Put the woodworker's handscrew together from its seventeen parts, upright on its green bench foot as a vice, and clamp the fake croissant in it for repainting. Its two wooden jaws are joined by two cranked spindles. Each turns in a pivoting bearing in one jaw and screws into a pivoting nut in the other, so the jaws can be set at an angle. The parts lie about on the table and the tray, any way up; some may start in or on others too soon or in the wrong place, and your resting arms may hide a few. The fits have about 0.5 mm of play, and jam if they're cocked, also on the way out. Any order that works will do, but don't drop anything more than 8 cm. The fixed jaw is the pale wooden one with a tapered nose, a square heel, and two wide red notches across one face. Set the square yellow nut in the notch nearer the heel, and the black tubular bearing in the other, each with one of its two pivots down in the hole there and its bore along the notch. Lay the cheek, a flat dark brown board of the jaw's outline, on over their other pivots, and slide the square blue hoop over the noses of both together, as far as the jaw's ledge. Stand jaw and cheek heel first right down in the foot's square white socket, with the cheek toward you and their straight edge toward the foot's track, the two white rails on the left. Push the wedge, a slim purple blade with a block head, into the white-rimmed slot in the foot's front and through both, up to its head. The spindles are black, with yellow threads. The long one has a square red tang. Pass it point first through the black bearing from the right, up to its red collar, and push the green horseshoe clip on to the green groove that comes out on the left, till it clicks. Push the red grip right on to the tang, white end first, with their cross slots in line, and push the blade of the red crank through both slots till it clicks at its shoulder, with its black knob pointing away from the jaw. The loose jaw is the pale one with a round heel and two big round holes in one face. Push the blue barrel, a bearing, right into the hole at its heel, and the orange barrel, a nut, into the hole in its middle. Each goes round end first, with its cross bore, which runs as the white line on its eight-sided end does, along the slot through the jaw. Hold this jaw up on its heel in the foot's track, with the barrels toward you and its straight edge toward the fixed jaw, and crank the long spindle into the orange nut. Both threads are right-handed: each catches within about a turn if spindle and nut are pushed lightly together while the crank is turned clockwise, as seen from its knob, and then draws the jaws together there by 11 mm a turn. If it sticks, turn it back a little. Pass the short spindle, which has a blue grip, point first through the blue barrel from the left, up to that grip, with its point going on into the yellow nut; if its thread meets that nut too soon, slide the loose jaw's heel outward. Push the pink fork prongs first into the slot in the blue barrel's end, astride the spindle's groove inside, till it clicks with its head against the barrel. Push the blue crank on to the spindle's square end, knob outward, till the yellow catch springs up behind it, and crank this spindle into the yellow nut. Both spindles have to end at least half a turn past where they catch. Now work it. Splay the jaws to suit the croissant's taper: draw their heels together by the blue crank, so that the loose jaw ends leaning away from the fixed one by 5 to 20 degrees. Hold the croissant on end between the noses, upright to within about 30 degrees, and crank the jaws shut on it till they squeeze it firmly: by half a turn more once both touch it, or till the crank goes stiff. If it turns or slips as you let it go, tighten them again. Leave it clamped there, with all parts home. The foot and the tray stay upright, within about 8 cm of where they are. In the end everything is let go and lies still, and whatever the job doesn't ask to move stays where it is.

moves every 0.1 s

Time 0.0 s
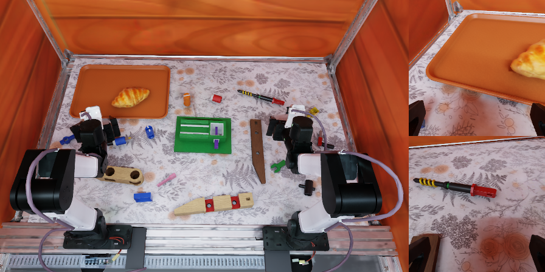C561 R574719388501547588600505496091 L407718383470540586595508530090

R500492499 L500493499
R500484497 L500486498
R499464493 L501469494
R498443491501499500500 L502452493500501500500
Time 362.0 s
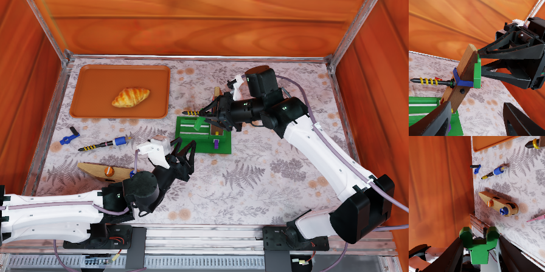C561 R499667356415550516550587496031 L491668338548503588579454459044

hold
L503502505
L506502511
L510502518
L514498519
L517492517500503498500
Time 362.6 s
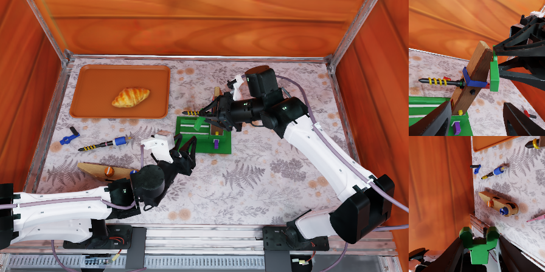C561 R499667356415550516550587496031 L491672344543507590583457464044

L515487510501504496500
L514486508501505495500
L513488507501505496500
L513489508501504496500
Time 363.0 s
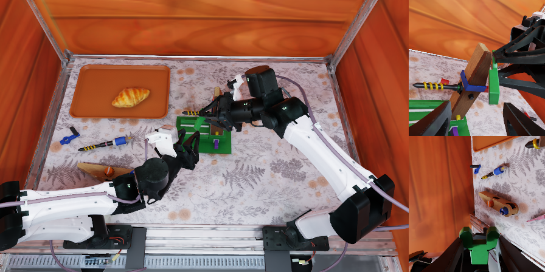C561 R499667356415550516550587496031 L493671347544507589582457463044

L513489507501504496500
L512488506502504496500
L511488506502503496500
L512488507502503496500
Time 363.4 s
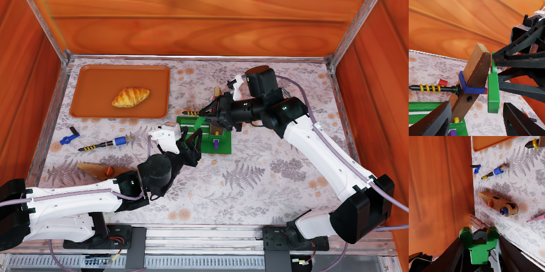C561 R499667356415550516550587495031 L495672349544507589582456463044

L511488506502503496500
L509488504502503497500
L508488501502503497500
L507488501502503497500
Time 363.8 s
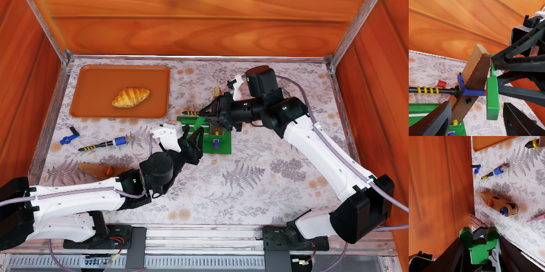C561 R499667356415550516550587495031 L496672350544507589582456463044

L507488501502503497500
L507489500502503497500
L506490500501503497500
L504494500
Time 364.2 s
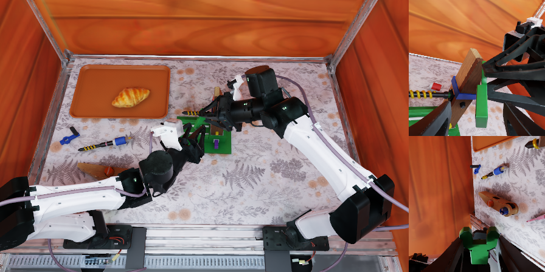C561 R499667356415550516550587495031 L497669350547505588580454461044

L502498500
hold
hold
hold
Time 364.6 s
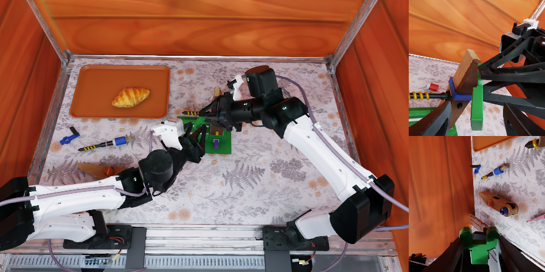C561 R499667356415550516550587495031 L498668350548505588579454460044

L499501500500499500460
L499501500500499500460
L499501500500499501479
L499501500500500501493
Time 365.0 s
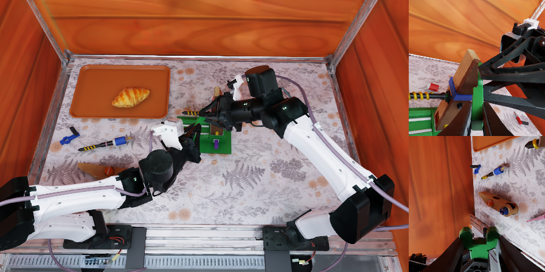C561 R499667356415550516550587496031 L498668351547505588579454460008

L500501500500500501493
L500501500500500501493
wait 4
R500500500500500500514
R500500500500500500511
R500500500500500500510
hold
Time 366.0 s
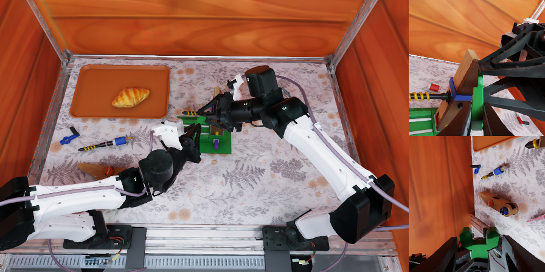C561 R499667356415550516550587496042 L498668351547505588579455460008

hold
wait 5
R504497499 L501504500498499502493
R508495498 L501507501497498504493
R518489496 L503515503494494509493
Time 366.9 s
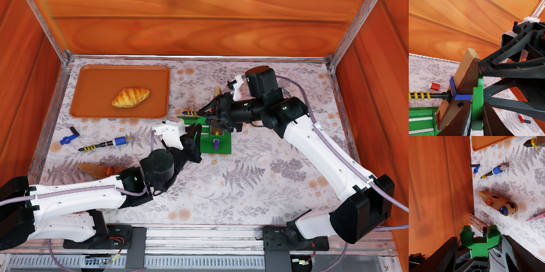C561 R500668355415551516550586495042 L498669351547507588581456460008

R528482494 L502523504491491514493
R535477492504500500500 L502530505489488518493
R537473488508498500500 L500535504487487521493
R536480487514497498500 L498538504487485523493
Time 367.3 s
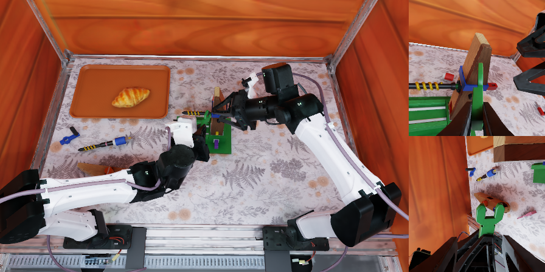C561 R510665356416552518552585494042 L502675353537522590590467471008

R534489489519496496500 L495540503486485524493
R532499492523495494500 L493541502487484524493
R531510493524495493500 L491540501487484525493
R531515495525495492500 L490538503488485524493
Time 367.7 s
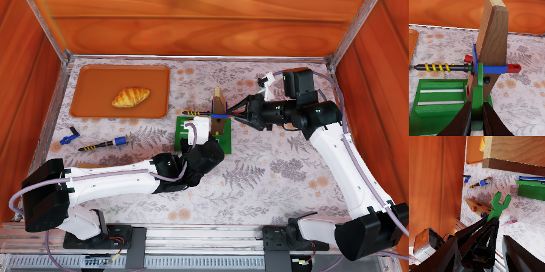C561 R521666355419552527556582511042 L505685355521541589598484485008

R531514497526495492500 L490535505490486522493
R530509501530495492500 L491528511493489517493
R529506503532495492500 L492523516496491513493
R528505503533494492500 L493515516499493509493
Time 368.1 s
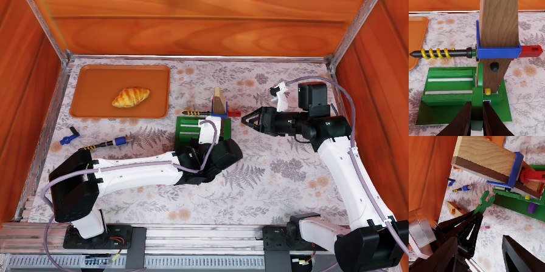C561 R530672355423553535562574526042 L507692358509550586600496491008

R527505504533494492500 L493509516501494506493
R527504504533494492500 L493505510501495504493
R526505504533493492500 L493503505501497504493
R526503504533493492500 L493502503501497503493
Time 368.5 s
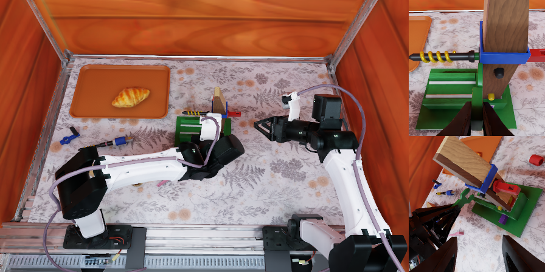C561 R541678357426549547567558546042 L507694361506551586600498494008

R526503504534493492500 L493503503501497504493
R526503504534493491500 L493503503501497504493
R525503503534493491500 L493503503501497504493
R523502502533492491500 L493503502501497503493
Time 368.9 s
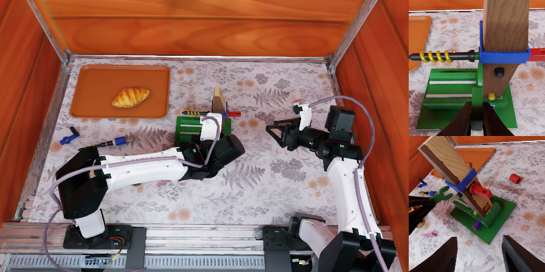C561 R550683358428542555570542558042 L507694361506551586600499494008

R520500502531493491500 L493502502502497503493
R515497501527493493500 L495500502502498502493
R511497500524493494500 L497500500
R509497500520494495500
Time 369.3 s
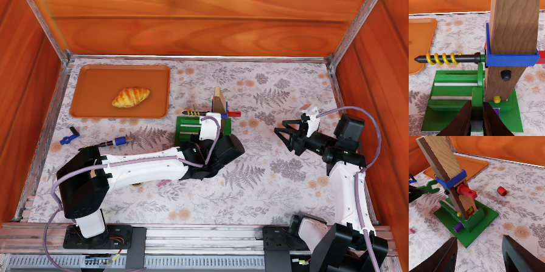C561 R557685359429534562570523568042 L505694362503550587600501496009

R507499499517495495500
R506500499514496496500 L499502499
R506502499512496497500 L500502499
R504502499509497498500 L500502499
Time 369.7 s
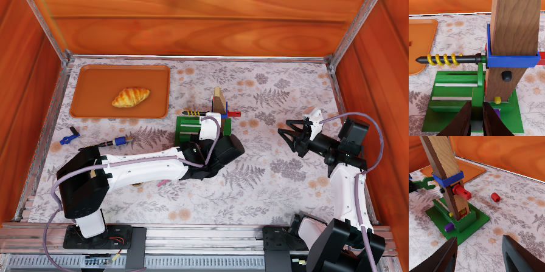C561 R561686360429529564569510572042 L505694362502549587600501497009

R504502499508497498500 L500502499
R504502499508497498500 L500502499
R504503499508498499500 L500502499
R502503498506498500500 L500502499
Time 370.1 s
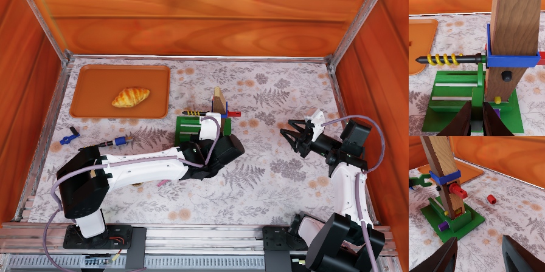C561 R562687360429526565568504573042 L505694362502549587600502497008

R500501497504498500500 L500502499
R499499498503498500500
R499499498
hold
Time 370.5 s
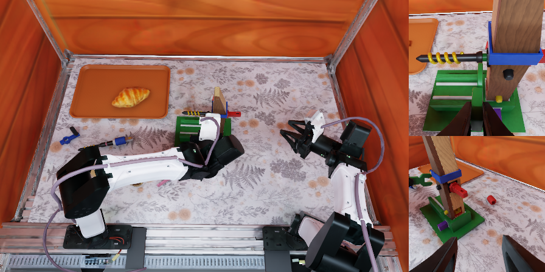C561 R562687360428525565567503574042 L505695362502550587600502497008

R499499498
hold
hold
hold
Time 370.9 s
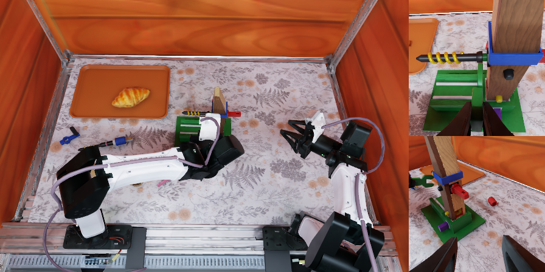C561 R562686360427524564567502574042 L505695362502550587600502497008

hold
hold
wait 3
L502500503500500498493
L503502505
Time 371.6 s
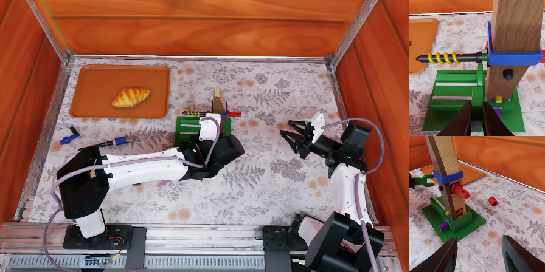C561 R562687360427524564567502575042 L505695362502550587600502497008

L504502505
L504504507499500497493
L505505508499500497493
L504506507
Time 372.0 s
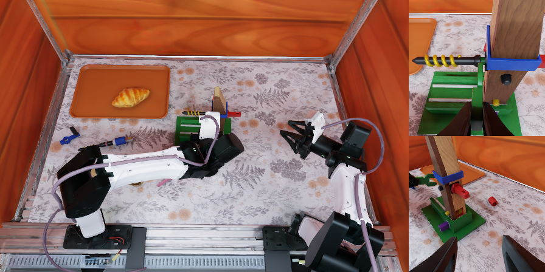C561 R562687360427524564567503575042 L505695363503549587600499497008

L504505505
L503503503
L502504502
L502504502
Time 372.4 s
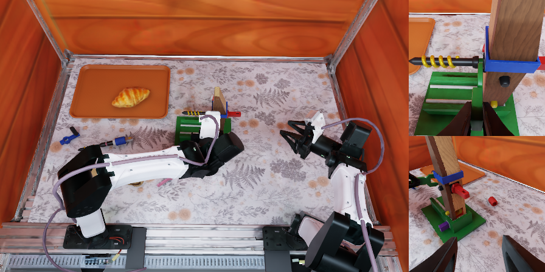C561 R562687360427524564567503575042 L506695364503549587600498497008

L502504502
L501503502
L501502501
hold
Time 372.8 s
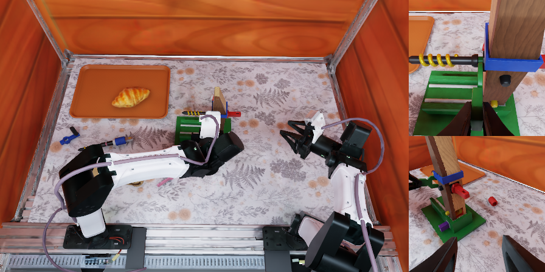C561 R562687360427524564567503575042 L506696364504550587600498497008

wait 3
L501500503
L501501506
L501501508
L501500506
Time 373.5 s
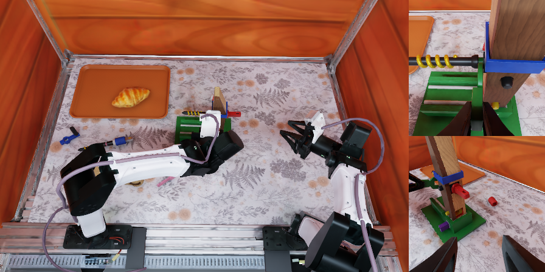C561 R562687360427524564567502575042 L506697366503550586600499497008

L501498503
L502496501
L502496501
L501497501
L501496501
L501497501
L501497501
L501497501
L501497501
L501497500
L501497500
L501497500
L501497500
L501497500
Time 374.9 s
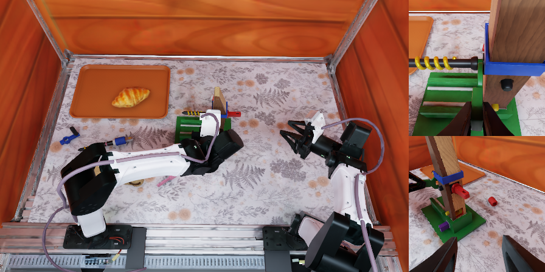C561 R562687360427524564567502575042 L506697366503550587600498497008

L501498500
hold
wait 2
L500498501499499500493
L500498502
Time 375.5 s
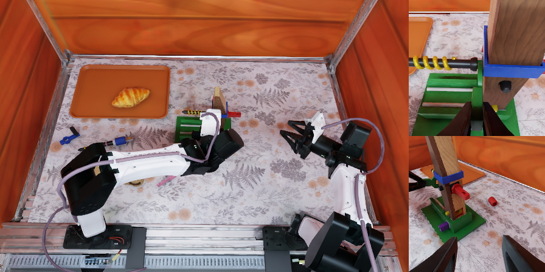C561 R562687360427524564567502575042 L507696366504550587600498497008

hold
hold
L499502501
hold
